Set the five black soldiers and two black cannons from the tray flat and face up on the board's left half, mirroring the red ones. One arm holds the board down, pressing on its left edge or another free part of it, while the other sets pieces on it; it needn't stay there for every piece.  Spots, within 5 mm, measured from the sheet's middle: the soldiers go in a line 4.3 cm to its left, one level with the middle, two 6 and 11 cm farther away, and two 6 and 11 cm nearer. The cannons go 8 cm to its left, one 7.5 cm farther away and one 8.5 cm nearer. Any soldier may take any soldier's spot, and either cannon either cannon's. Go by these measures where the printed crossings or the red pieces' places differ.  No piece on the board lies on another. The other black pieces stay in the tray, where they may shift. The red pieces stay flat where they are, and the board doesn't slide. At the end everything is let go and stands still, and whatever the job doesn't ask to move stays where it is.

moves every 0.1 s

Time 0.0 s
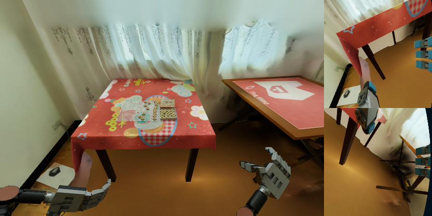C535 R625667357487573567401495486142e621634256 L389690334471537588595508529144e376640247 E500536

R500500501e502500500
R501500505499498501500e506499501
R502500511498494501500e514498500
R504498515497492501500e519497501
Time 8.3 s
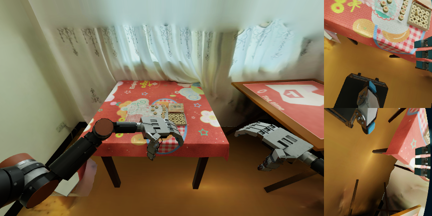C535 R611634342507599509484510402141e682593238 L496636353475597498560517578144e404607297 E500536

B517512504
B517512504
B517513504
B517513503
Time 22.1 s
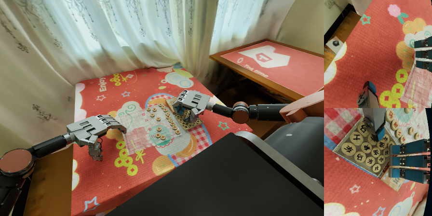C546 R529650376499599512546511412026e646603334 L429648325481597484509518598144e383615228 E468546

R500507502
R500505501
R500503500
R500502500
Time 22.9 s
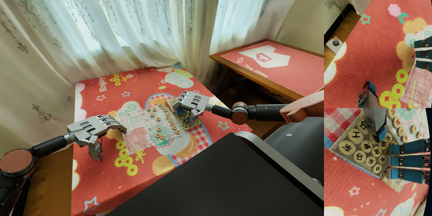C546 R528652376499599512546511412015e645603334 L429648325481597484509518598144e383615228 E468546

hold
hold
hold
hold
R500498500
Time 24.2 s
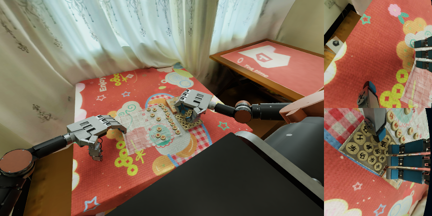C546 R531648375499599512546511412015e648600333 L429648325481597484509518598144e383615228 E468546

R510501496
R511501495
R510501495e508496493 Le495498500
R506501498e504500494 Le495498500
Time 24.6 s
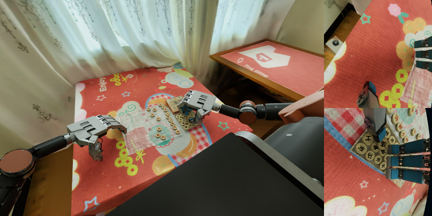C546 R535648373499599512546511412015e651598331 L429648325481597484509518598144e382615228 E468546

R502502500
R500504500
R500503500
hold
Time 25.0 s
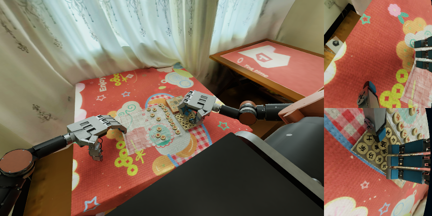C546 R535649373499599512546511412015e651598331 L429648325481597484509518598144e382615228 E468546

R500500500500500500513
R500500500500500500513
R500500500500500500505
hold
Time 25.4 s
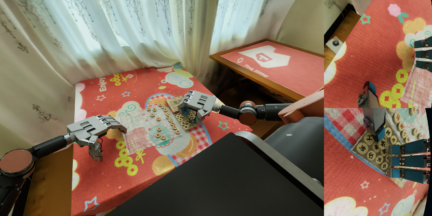C546 R535649373499599512546511412024e651598331 L429648325481597484509518598144e382614228 E468546

hold
hold
R501502500501500500500
R503504500503500499500
R502504500
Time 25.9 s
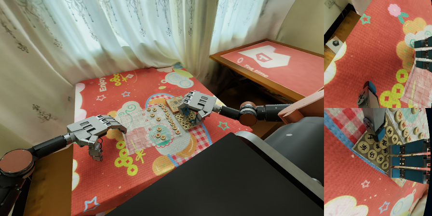C546 R536650373500599515546513412024e651598331 L429648325481597484509518598144e382614228 E468546

R499504500
R499502501
hold
R500501500500500500488
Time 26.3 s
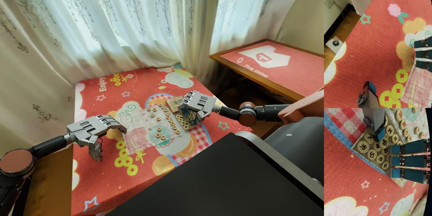C546 R536650374500599515546513412021e651599331 L429648325481597484509518598144e382614228 E468546

R500501499500500500488
hold
hold
hold
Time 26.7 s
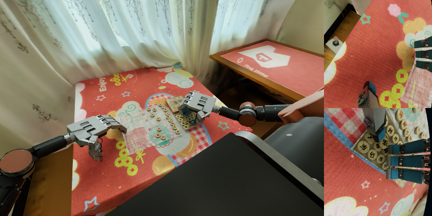C546 R536651374500599515546513412015e651599331 L429648325481597484509518598144e382614228 E468546

R500498500
R500496500
R500495500
R500495500
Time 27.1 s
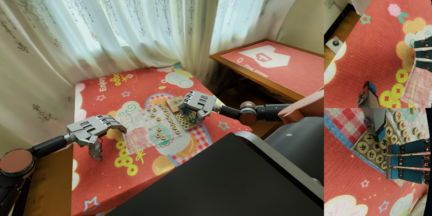C546 R536649373500599515546513412015e651598330 L429648325481597484509518598144e382614228 E468546

R500496500
R500497500
R500497500
R500497500
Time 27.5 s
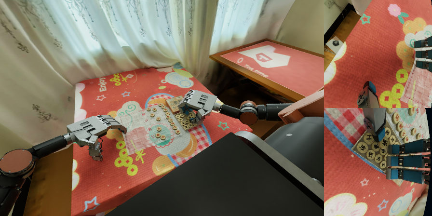C546 R536647373500599515546513412015e652598330 L429648325481597484509518598144e382614228 E468546

R500497500
R501497500
R501497500
R500498500e501504496
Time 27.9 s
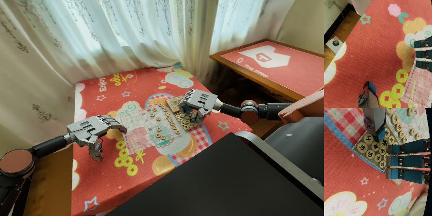C546 R536646373500599515546513412015e652597330 L429648325481597484509518598144e382614228 E468546

Re500505496
R500499500
R500498500
R500498500
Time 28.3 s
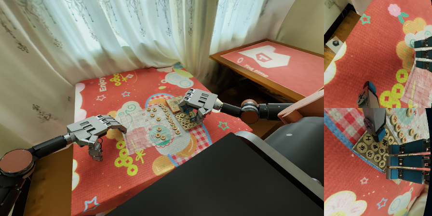C546 R536645374500599515546513412015e652598329 L429648325481597484509518598144e382614228 E468546

R500498500
R500498500
R500498500
R500498500
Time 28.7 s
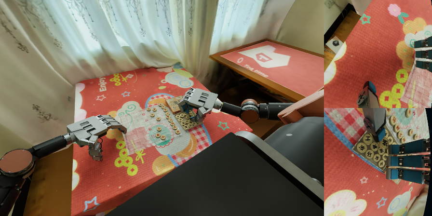C546 R536644374500599515546513412015e653598329 L429648325481597484509518598144e382614228 E468546

R500498500
hold
hold
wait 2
R497499499499500501500e499501501
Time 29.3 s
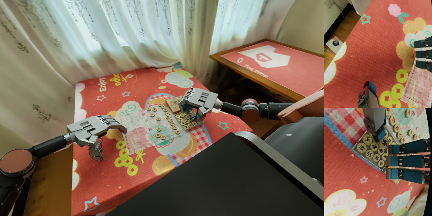C546 R536644373500599514546513412015e652599329 L429648325481597484509518598144e382614228 E468546

R488495497498500505500e495506503
R477491494498500509500e489512505
R467487492497501512500e483517508
R458483491494501514500e476521511
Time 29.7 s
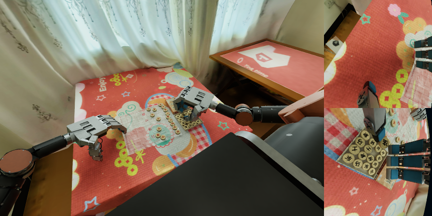C546 R526640371488599511543516411015e648603331 L429648325481597484509518598144e382614228 E468546

R452480489493501516500e470524513
R449478489493503517500e463524514
R448480488491503515500e457523516
R447483486490503513500e451520517
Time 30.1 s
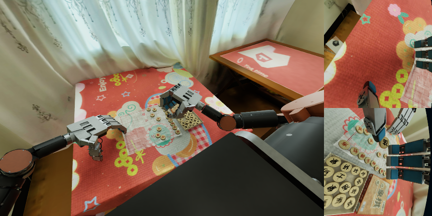C546 R502630367462592499534513407015e629614339 L429648325481597484509518598144e382614228 E468546

R446488485489504510500e445517517
R447495481489504506500e440513516
R449502477491504502500e438507514
R452509474493504498500e435501512
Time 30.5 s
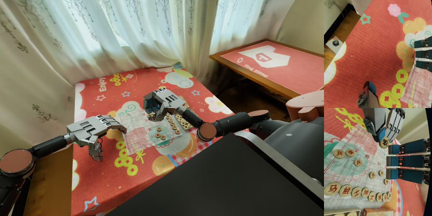C546 R479629359456589489526500403015e603618345 L429648325481597484509518598144e382614228 E468546

R458514471495503493500e436496509
R465518469498503489500e438491506
R473520470501503487500e440487502
R481521473504502485500e445484499
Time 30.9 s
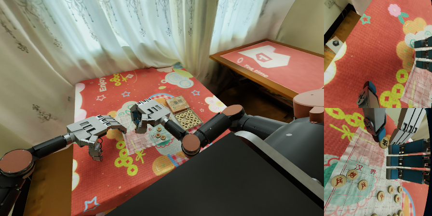C546 R467637348470595488520494402015e579615347 L429648325481597484509518598144e382614228 E468546

R489520477507503484500e450482496
R496516482509503485500e455482493
R501512487510502486500e463482493
R504508493511502487500e469484492
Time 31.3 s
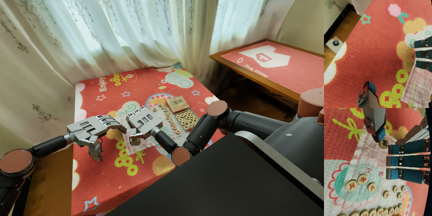C546 R466646341496600504514505401015e558606344 L429648325481597484509518598144e382614228 E468546

R505505496509502490500e476487492
R504502498507502493500e483491494
R502500499504501496500e490495496
Re497498499
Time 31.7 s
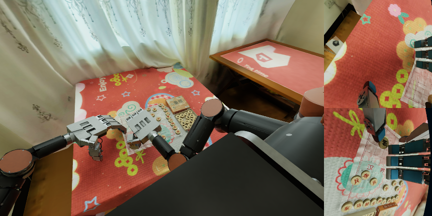C546 R467647340506599513512512401015e551603342 L429648325481597484509518598144e382614228 E468546

hold
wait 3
R500504500 L500501500
R501508499 L500502500
R501509499e509518493
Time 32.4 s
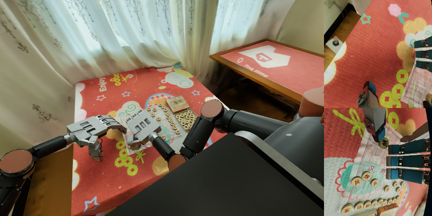C546 R467649340506599513512513402015e552604341 L429648325481597484509518598144e382615228 E468546

R500509499e511521492
R501510499
R501508499
R501505499
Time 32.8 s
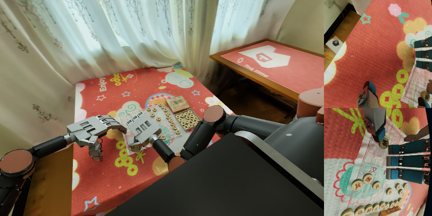C546 R468652339506599513512512401015e555609339 L429648325481597484509518598145e382615228 E468546

R500503500e507512494
R500504500e509514493
R501504500
hold
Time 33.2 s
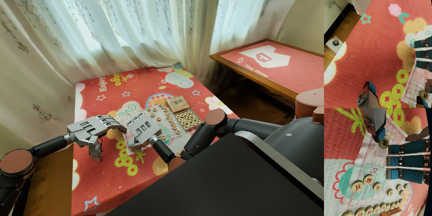C546 R468653339506599513512512401015e557613338 L429648325481597484509518598145e382615228 E468546

R500501500501500501514
R500501500501500501514
R500500500500500500506
hold
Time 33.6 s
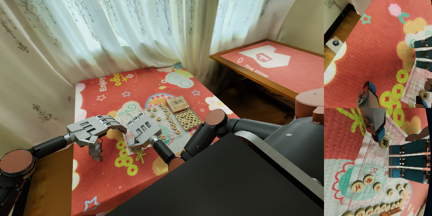C546 R468653339505599513512513402025e557613338 L429648325481597484509518598145e382615228 E468546

hold
hold
R500498500
R500495500
R500497500e504506497
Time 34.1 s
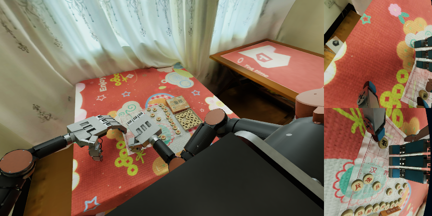C546 R468652339505599514512513402025e557612338 L429648325481597484509518598145e382615228 E468546

R500497500e505507496
R500497500
R500496500
R500496499
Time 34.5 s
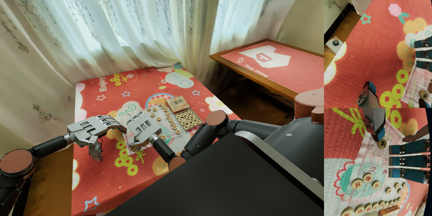C546 R468651339505599514512513402025e558614337 L429648325481597484509518598145e382615228 E468546

R500497500
R500497500
R500497500e503505496
R500498500500500500507e504506496
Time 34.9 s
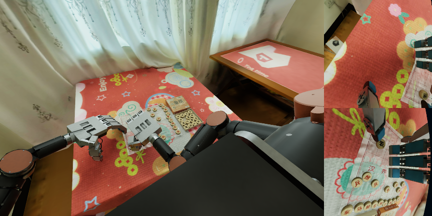C546 R468649339505599514512513402027e559615337 L429648325481597484509518598145e382615228 E468546

R500499500499500500506
R500498500
R500497500
R500497500
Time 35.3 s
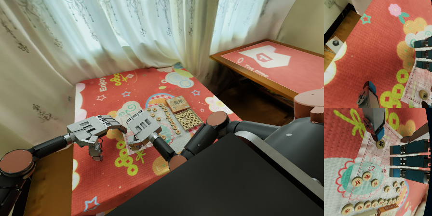C546 R468648339505599513512512402030e559615337 L429648325481597484509518598145e382615228 E468546

R500498500
R500498500
R500498500e502504496
R500498500e502505496
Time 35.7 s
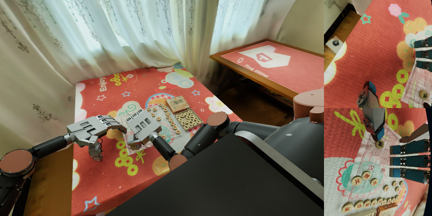C546 R468647339505599513512513402030e559615336 L429648325481597484509518598145e382615228 E468546

R500498500
R499498500
hold
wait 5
R502497505501502500500e500501499
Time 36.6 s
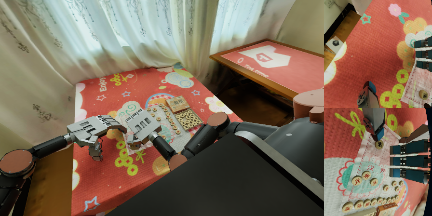C546 R467647339505599513512512402030e559616336 L429648325481597484509518598145e382615228 E468546

R508490517501508502500e504505496
R518484533501515504500e508510494
R532483546502521504500e512514491
R548486554501526502500e515517489
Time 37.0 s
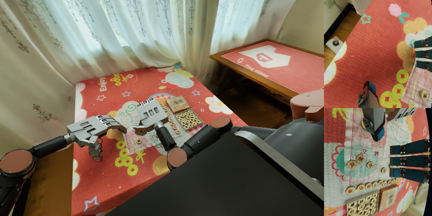C546 R479639357505599515484516403030e564621333 L429648325481597484509518598145e382615228 E468546

R564494556500531500500e517518486
R577503551499533497500e518518484
R585511540497533495500e519518484
R585516527496531494500e518516484
